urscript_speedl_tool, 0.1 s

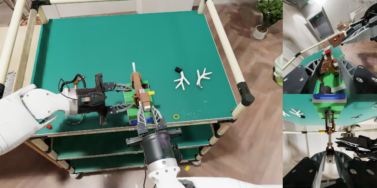R 18 569 292, -22 4 98, -98 -2 -22, 24. L -33 588 340, 92 29 25, 10 46 -88, 36. Camera 746, 1 86 51, 100 -1 0

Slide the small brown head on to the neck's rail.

speedl(in_tool([0.000, 0.000, 0.000, 0.00, 0.00, 0.00]), a=5) # right
rq_move(255) # right
speedl(in_tool([-0.015, 0.002, 0.005, -0.03, 0.01, -0.73]), a=5) # left
rq_move(146) # left
